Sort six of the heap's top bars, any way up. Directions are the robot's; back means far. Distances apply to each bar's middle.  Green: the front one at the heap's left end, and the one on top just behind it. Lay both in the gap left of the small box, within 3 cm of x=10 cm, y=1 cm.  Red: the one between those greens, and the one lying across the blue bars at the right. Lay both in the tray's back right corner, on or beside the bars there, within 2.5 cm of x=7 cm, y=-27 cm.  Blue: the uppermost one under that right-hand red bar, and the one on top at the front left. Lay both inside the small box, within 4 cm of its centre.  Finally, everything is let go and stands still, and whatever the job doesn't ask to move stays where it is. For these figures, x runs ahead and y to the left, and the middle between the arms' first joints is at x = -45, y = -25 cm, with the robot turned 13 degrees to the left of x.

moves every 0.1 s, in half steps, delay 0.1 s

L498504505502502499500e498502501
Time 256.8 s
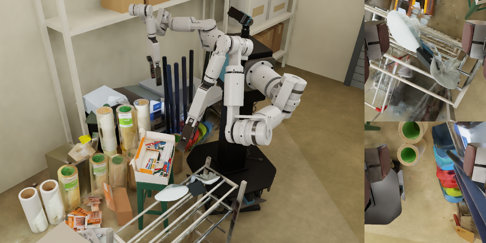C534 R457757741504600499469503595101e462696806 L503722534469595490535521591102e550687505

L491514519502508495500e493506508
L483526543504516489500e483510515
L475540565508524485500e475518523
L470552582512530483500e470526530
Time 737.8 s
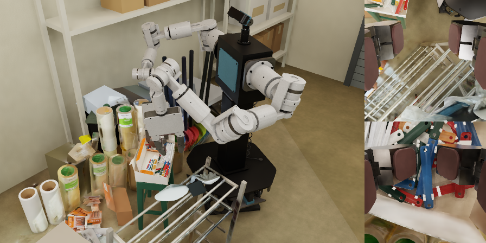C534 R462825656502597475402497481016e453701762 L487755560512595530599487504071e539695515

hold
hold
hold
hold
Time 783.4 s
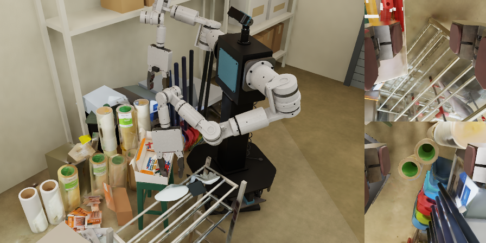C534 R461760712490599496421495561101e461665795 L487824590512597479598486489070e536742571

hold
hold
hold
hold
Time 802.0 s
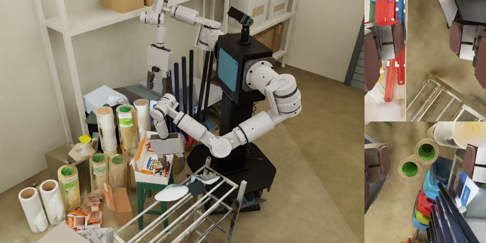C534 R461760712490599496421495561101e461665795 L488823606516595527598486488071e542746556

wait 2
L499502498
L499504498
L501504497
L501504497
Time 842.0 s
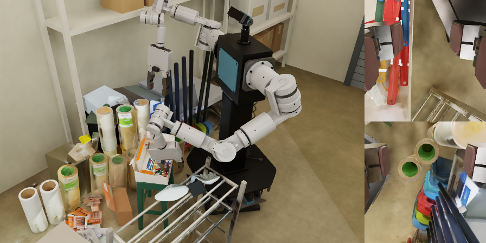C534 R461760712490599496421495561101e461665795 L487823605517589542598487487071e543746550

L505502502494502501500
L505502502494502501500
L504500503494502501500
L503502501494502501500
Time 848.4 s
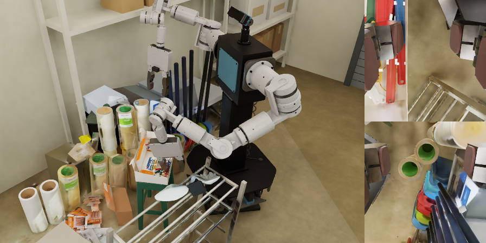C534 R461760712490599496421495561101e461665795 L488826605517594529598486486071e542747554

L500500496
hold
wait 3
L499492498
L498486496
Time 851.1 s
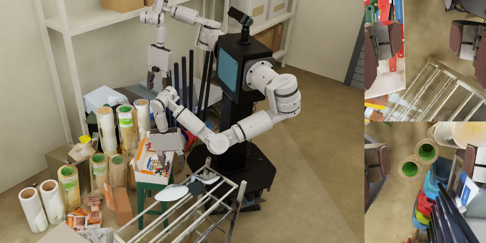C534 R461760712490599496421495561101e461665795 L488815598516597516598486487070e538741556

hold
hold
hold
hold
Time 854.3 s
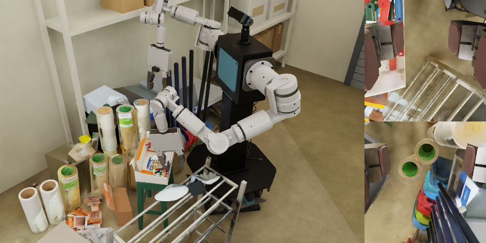C534 R461760712490599496421495561101e461665795 L488815597516597516598486487071e538741556

hold
hold
hold
hold
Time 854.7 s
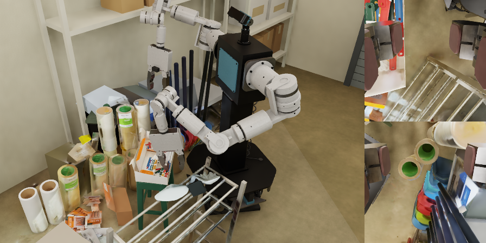C534 R461760712490599496421495561101e461665795 L488815597516597516598486487073e538741556

hold
hold
hold
hold
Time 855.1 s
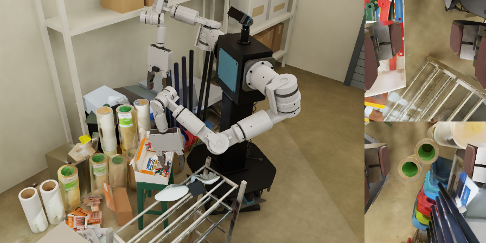C534 R461760712490599496421495561101e461665795 L488815597516597516598486487073e538741556

hold
hold
hold
hold
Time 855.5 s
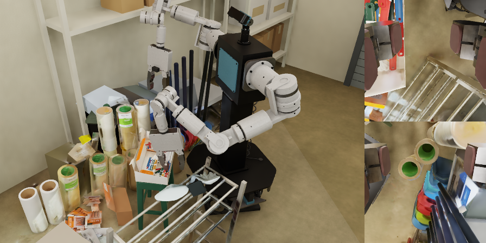C534 R461760712490599496421495561101e461665795 L488815597516597516598486487072e538741556

hold
hold
hold
hold
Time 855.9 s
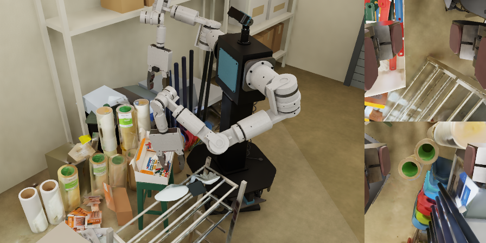C534 R461760712490599496421495561101e461665795 L488815597516597516598486487070e538741556

hold
hold
hold
hold
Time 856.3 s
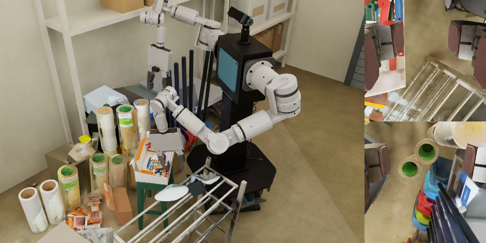C534 R461760712490599496421495561101e461665795 L488815597516597516598486487070e538741556

hold
hold
hold
hold
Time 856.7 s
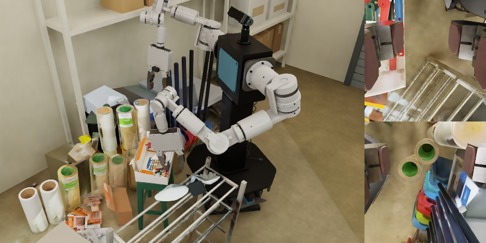C534 R461760712490599496421495561101e461665795 L488815597516597516598486487071e538741556

hold
hold
hold
hold
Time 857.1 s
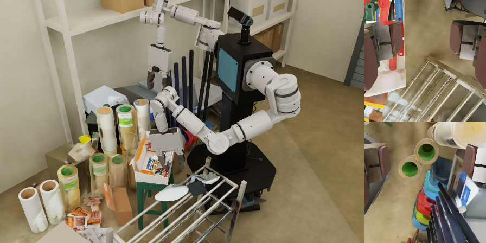C534 R461760712490599496421495561101e461665795 L488815597516597516598486487073e538741556

hold
hold
hold
hold
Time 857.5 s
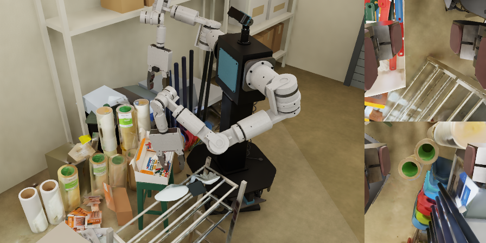C534 R461760712490599496421495561101e461665795 L488815597516597516598486487073e538741556

hold
hold
hold
hold
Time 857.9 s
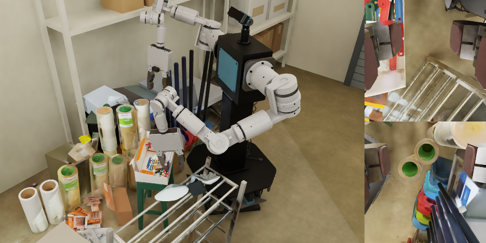C534 R461760712490599496421495561101e461665795 L488815597516597516598486487072e538741556

hold
L500500500500500500505
hold
L498504505504498500500
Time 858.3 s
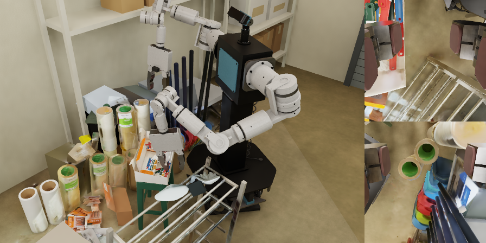C534 R461760712490599496421495561101e461665795 L488815597516597516598486487071e538741556

L497508512507496501500
L499510516511496499500
L499512516513498499500
L498510510508498498500
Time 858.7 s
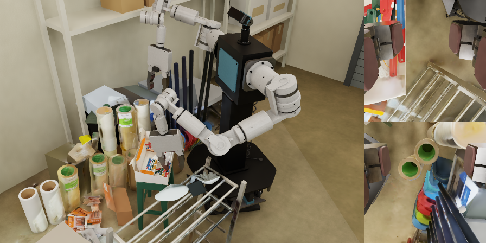C534 R461760712490599496421495561101e461665795 L488817600516596521598486488070e539743555

L500508509508498498500
L501508511509500500500
L501508511509500500500
L501508511508498498500
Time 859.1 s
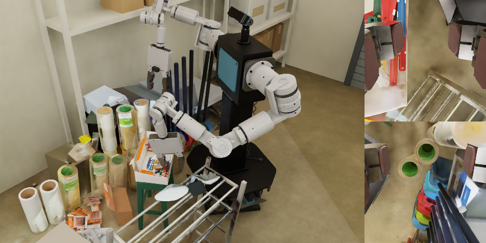C534 R461760712490599496421495561101e461665795 L488818602516595527598487488070e541744553

L500506509506498499500
L502506508506500499500
L502506508
L501506506504498498500
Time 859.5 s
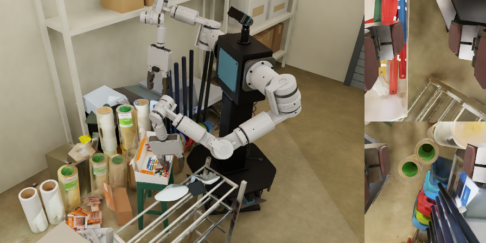C534 R461760712490599496421495561101e461665795 L488820604517593532598487488071e542745553

L501504506506498499500
L500504504
L500504504
L500502504504500498500
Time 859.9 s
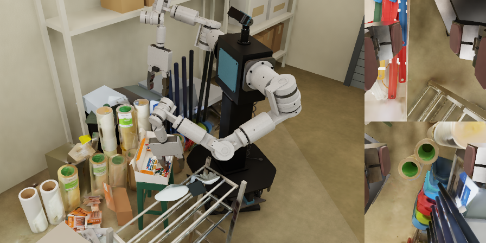C534 R461760712490599496421495561101e461665795 L488821605517592535598487488073e543746552

L500502504
L499504503503500501500
L500504504503500501500
L503502505
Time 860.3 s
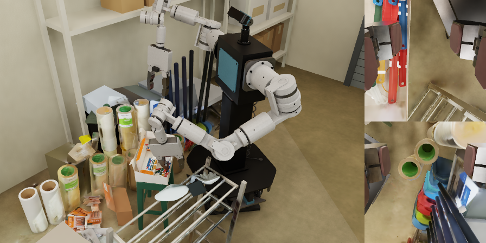C534 R461760712490599496421495561101e461665795 L488821606517591537598487488073e543746552

L500502504504500498500
L500502504
L501502502502498499500
L499502503503498501500
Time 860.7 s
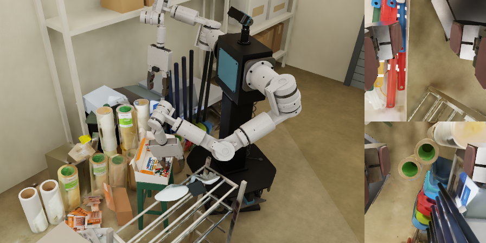C534 R461760712490599496421495561101e461665795 L488822607518590539598486488071e543747552

L500502504
L502504504504500498500
hold
hold
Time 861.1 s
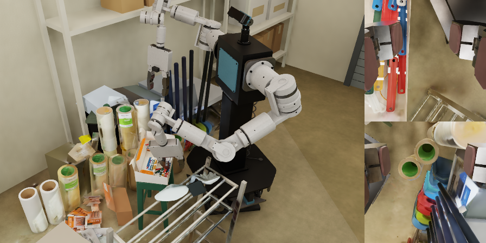C534 R461760712490599496421495561101e461665795 L488823608518590541598486488070e544747552

L500500500501500502505
hold
hold
hold
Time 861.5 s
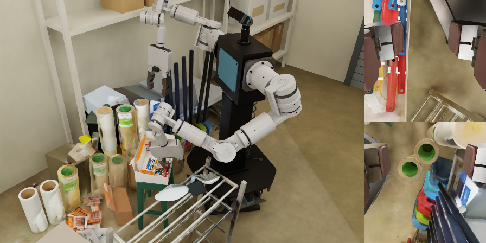C534 R461760712490599496421495561101e461665795 L488822608517589541598487488071e544748551

hold
hold
hold
hold
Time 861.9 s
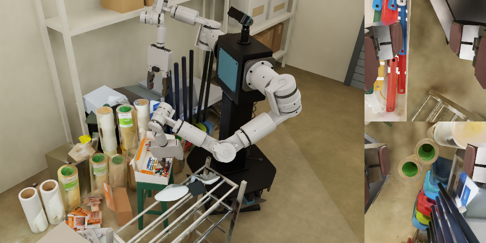C534 R461760712490599496421495561101e461665795 L488822608517589541598487488073e544748551

hold
hold
hold
hold
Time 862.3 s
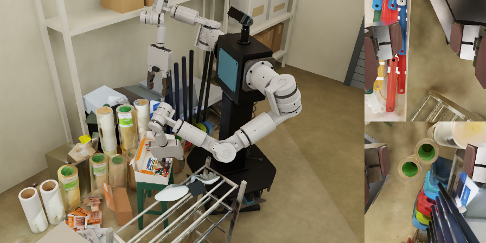C534 R461760712490599496421495561101e461665795 L488823608517589541598487488073e544748551

hold
hold
hold
hold
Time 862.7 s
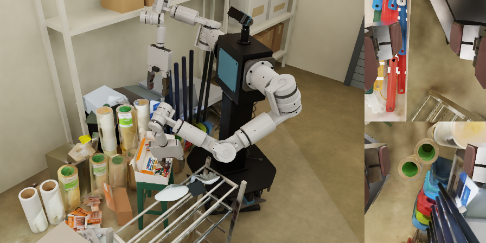C534 R461760712490599496421495561101e461665795 L488823608517589541598487488071e544748551

hold
hold
hold
hold
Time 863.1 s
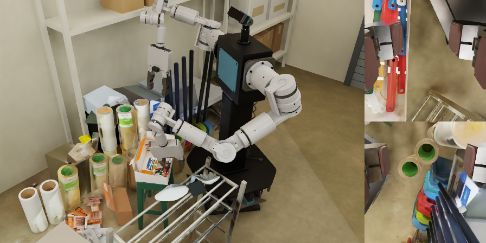C534 R461760712490599496421495561101e461665795 L488823608517589541598487488070e544748551

hold
hold
hold
hold
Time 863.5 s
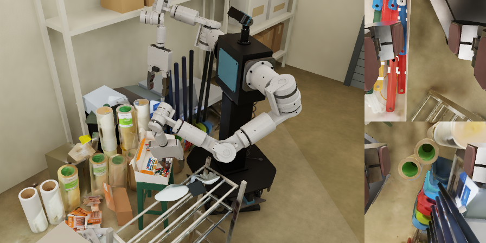C534 R461760712490599496421495561101e461665795 L488823608517589541598487488071e544748551

hold
hold
hold
hold
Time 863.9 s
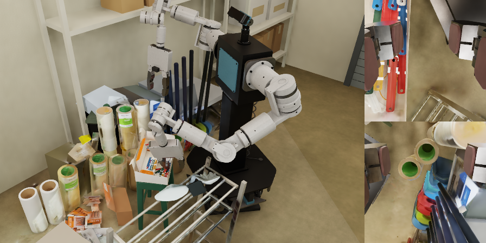C534 R461760712490599496421495561101e461665795 L488823608517589541598487488072e544748551

hold
hold
hold
hold
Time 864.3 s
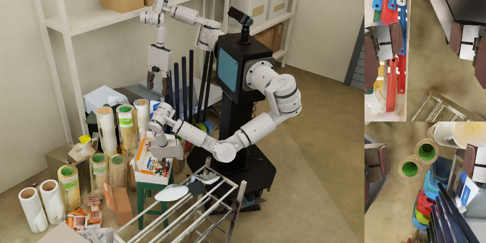C534 R461760712490599496421495561101e461665795 L488823608517589541598487488073e544748551

hold
hold
hold
hold
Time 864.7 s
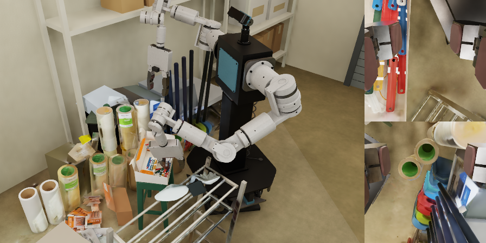C534 R461760712490599496421495561101e461665795 L488823608517589541598487488073e544748551

hold
L498500501500500500505
hold
hold
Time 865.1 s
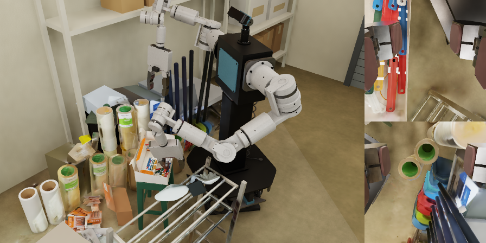C534 R461760712490599496421495561101e461665795 L488823608517589541598487488071e544748551

hold
hold
hold
hold
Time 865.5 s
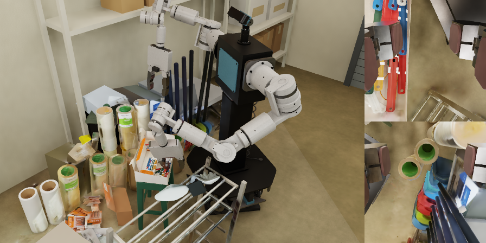C534 R461760712490599496421495561101e461665795 L488823608517589541598487488070e544748551

hold
hold
hold
hold
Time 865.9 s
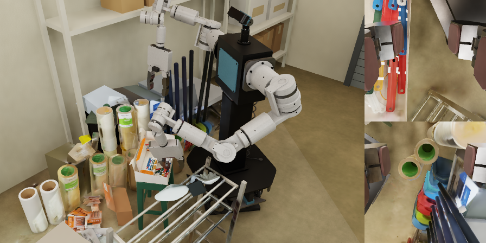C534 R461760712490599496421495561101e461665795 L488823608517589541598487488071e544748551

hold
hold
hold
hold
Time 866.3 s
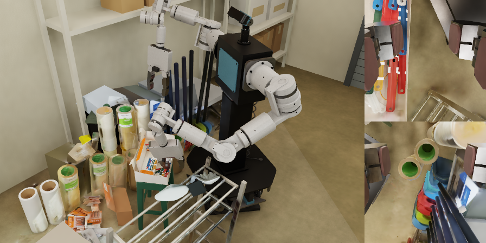C534 R461760712490599496421495561101e461665795 L488823608517589541598487488072e544748551

hold
hold
L502500499497500499500
L503502496494500501500
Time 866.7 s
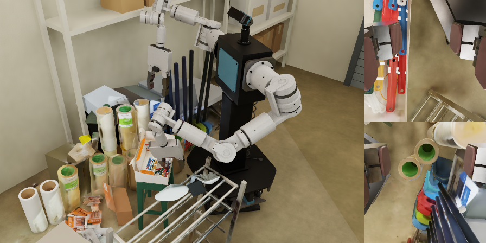C534 R461760712490599496421495561101e461665795 L488823608517589541598487488073e544748551

L503502496494502501500
L501502497494502501500
hold
L503502496494500501500
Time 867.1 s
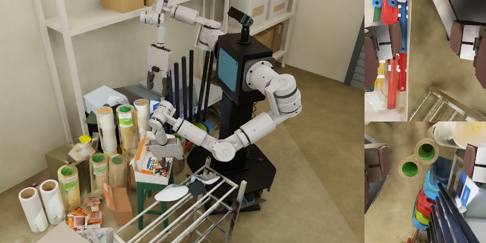C534 R461760712490599496421495561101e461665795 L488823607517591538598487488073e544747552

L503502496492500502500
L504502498492502502500
L503502496493502499500
L501504497491502500500
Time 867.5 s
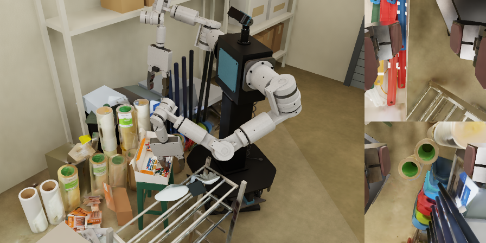C534 R461760712490599496421495561101e461665795 L488823607516593533598487488071e543747554

L501502497489500501500
L502502499492500502500
L502502499494502501500
L502502499494502501500
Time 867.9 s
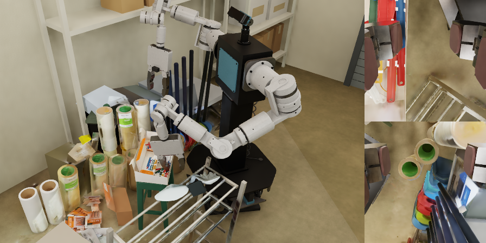C534 R461760712490599496421495561101e461665795 L488824606516595527598487488071e542747556

hold
hold
hold
hold
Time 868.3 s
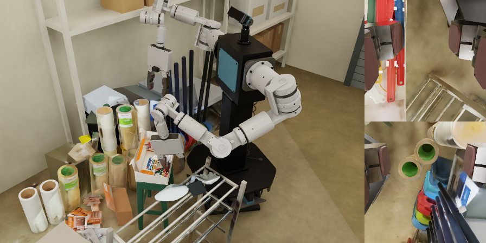C534 R461760712490599496421495561101e461665795 L489824606516595526598487488070e542747556

hold
hold
hold
hold
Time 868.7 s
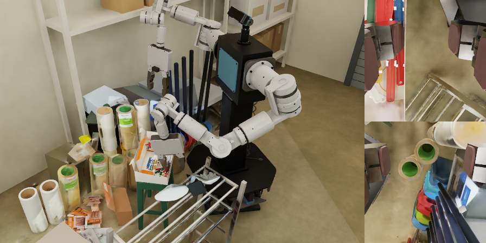C534 R461760712490599496421495561101e461665795 L489824606516595525598487488071e542747556

hold
hold
hold
hold
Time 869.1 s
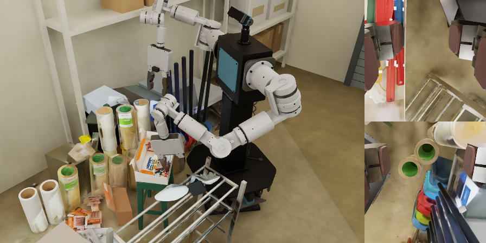C534 R461760712490599496421495561101e461665795 L489824606516595525598487488072e542747556

hold
hold
hold
hold
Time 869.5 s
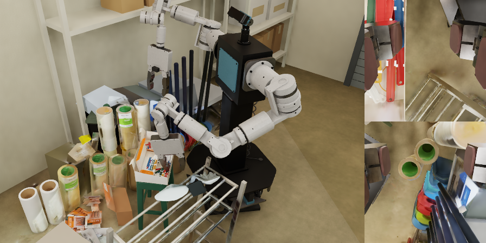C534 R461760712490599496421495561101e461665795 L489824606516595525598487488073e542747556

hold
hold
hold
hold
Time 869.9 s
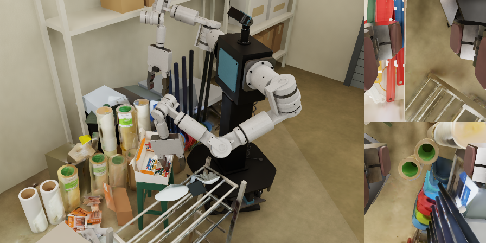C534 R461760712490599496421495561101e461665795 L489824606516595525598487488073e542747556

hold
hold
hold
hold
